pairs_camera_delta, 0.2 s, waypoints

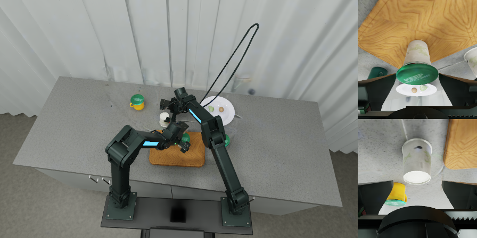R -68 -25 1251, -60 29 75, -19 85 -49, 85. L 9 112 1151, 38 7 92, -73 -58 35, 82. Camera 1169, 0 -50 -87

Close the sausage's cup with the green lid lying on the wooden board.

R: position x=+0 y=+0 z=+0 rotation rx=+0.1 ry=+0.0 rz=+0.0 grip=+1 | L: position x=+3 y=-4 z=+1 rotation rx=+0.8 ry=-0.2 rz=-0.7 grip=-6
